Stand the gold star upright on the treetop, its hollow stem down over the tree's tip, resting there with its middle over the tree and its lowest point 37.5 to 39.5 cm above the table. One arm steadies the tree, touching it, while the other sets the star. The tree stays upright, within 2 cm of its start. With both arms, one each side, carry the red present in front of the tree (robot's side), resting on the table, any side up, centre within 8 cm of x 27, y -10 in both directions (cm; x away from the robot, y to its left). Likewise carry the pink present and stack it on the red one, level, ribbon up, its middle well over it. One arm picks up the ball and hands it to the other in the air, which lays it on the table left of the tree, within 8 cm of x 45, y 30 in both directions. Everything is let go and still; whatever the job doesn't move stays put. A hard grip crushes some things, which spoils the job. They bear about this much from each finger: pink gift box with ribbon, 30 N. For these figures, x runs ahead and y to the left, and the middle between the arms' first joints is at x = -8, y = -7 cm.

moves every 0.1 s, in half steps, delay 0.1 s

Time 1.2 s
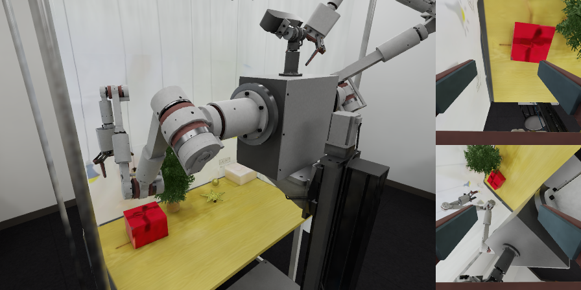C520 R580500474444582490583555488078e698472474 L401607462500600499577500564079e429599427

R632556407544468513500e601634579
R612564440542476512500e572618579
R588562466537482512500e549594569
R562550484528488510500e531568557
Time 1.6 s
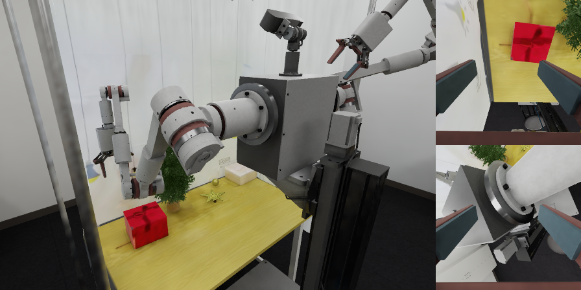C520 R604512459438578502577560521078e716495488 L401607462500600499577500564079e429599427

R534530494516494506500e514538533
R510512501506498502500e505514509
R502504501
hold
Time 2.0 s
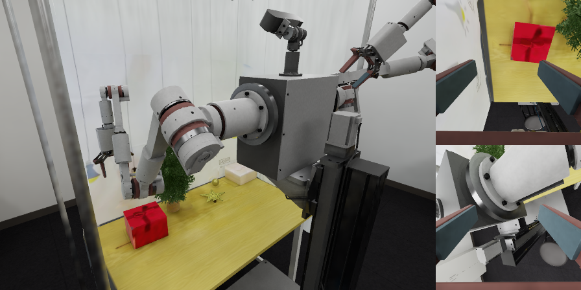C520 R609516458436577506575560528078e720503493 L401607462500600499577500564079e429599427

hold
hold
R499502504
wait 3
R503506497503500500500e501502496
R507524488508500499500e503512484
R515550479517500496500e506526468
R522576474525500495500e507540454
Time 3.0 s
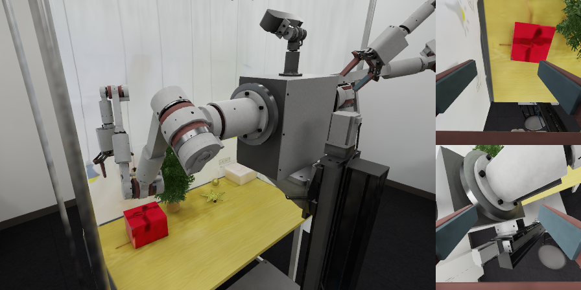C520 R610521456437577511576557532078e720507490 L401607462500600499577500564079e429599427

R525602474532500493500e508558444
R525628482540504489500e504572433
R523648501544510487500e501588428
R519666524548514486500e493606427
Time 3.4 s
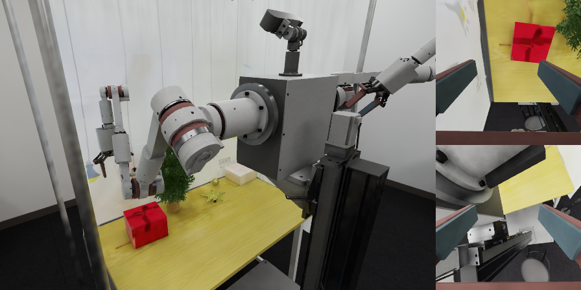C520 R616549452445576534581540543078e721522477 L401607462500600499577500564079e429599427

R515678554551520483500e485624428
R511682587552528481500e474640431
R506674617552536481500e459652440
R504658642548544483500e446660450
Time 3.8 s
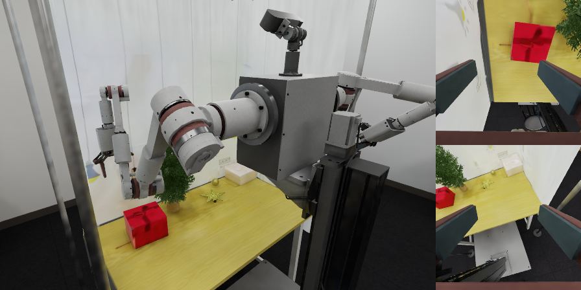C520 R620588469467563570593510535078e715550464 L401607462500600499577500564079e429599427

R506640661543552486500e429664464
R507618673537560490500e413668477
R511598671529564493500e398662491
R513578662521566499500e387654507
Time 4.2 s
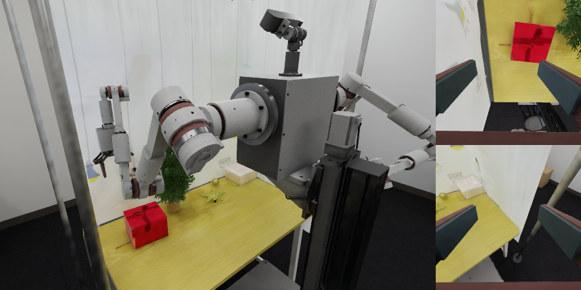C520 R623616504509542590600495493078e698584458 L401607462500600499577500564079e429599427

R512564648513568506500e374642520
R509554630505566512500e366628529
R500550609497562516500e361612538
R489544588492558522500e360594542
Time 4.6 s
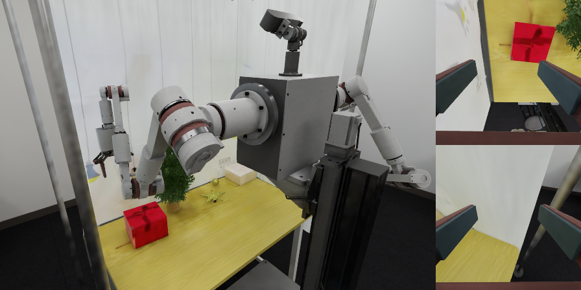C520 R626630532549541577584501446078e671611463 L401607462500600499577500564079e429599427

R481540567487552525500e363574545
R468534554484544528500e369558547
R460530539483536530500e379544545
R454526530483530527500e393530541
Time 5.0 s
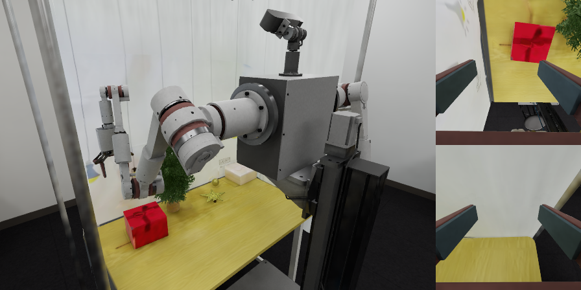C520 R620638543561560551560507420078e645625472 L401607462500600499577500564079e429599427

R455520520484522523500e408520535
R459512515488516521500e427512528
R468508510490512515500e446506520
R479504506495506509500e468504513
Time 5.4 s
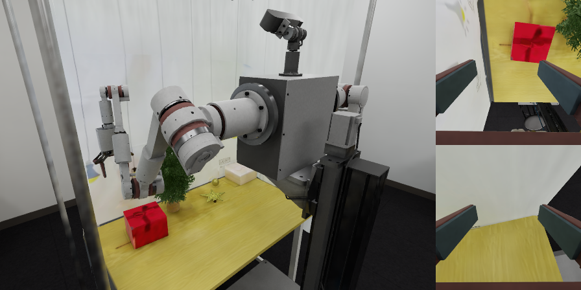C520 R612642546557574535547506412078e629629478 L401607462500600499577500564079e429599427

R492500504e491500505
hold
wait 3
R492502504500498500500e496500505
R470512514497492503500e490502512
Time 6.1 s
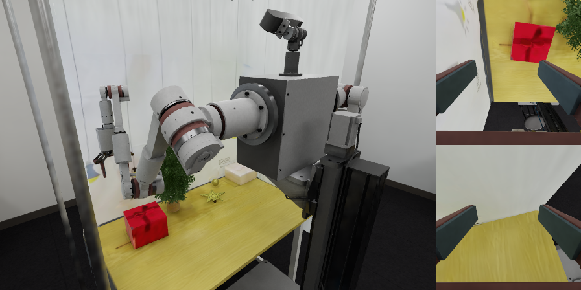C520 R610642547556575535547506412078e625629480 L401607462500600499577500564079e429599427

R443524528495486503500e478504523
R415534539493480505500e467504533
R390544544491474508500e460502542
R371550546489470509500e453502550
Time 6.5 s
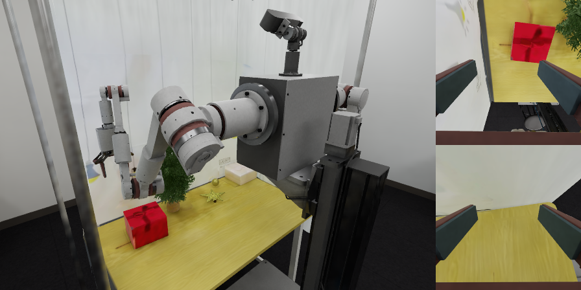C520 R593650554547579538559503420078e619629486 L401607462500600499577500564079e429599427

R355556546488470511500e445498556
R345558540484470513500e439494561
R338558532481468513500e435490566
R339556525481470513500e435484568
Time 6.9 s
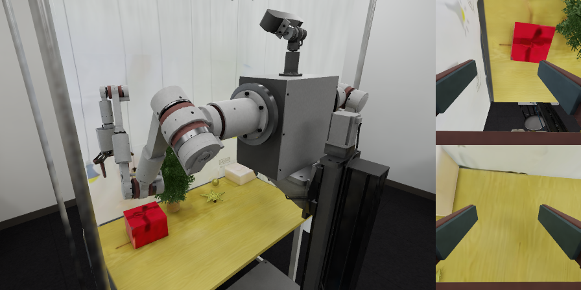C520 R560664563530588537577501436078e607628499 L401607462500600499577500564079e429599427

R344552516478474513500e434478570
R355546509478478513500e432472569
R364540504478482513500e435468566
R376532498477486512500e437464562
